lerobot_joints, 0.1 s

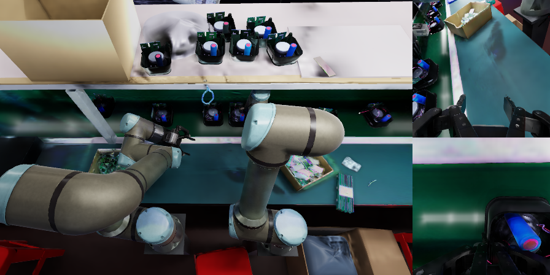R joints 82 -69 120 -162 -88 -6, 595 -164 53, 34 0 -94, 0 100 0, 4. L joints 82 -94 144 -153 -132 -78, 351 134 130, 6 -69 -72, -90 28 -34, 65. Camera -126 37 1038, 50 2 -86, 2 -100 -2
{"right_j1.pos": 82.3, "right_j2.pos": -69.1, "right_j3.pos": 120.2, "right_j4.pos": -161.5, "right_j5.pos": -88.0, "right_j6.pos": -6.3, "right_grip.pos": 5, "left_j1.pos": 81.8, "left_j2.pos": -93.9, "left_j3.pos": 143.9, "left_j4.pos": -153.2, "left_j5.pos": -132.4, "left_j6.pos": -78.1, "left_grip.pos": 74}

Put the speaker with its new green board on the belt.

{"right_j1.pos": 82.5, "right_j2.pos": -68.4, "right_j3.pos": 119.3, "right_j4.pos": -161.5, "right_j5.pos": -88.0, "right_j6.pos": -6.1, "right_grip.pos": 0, "left_j1.pos": 82.1, "left_j2.pos": -94.5, "left_j3.pos": 144.2, "left_j4.pos": -152.8, "left_j5.pos": -132.0, "left_j6.pos": -76.9, "left_grip.pos": 74}
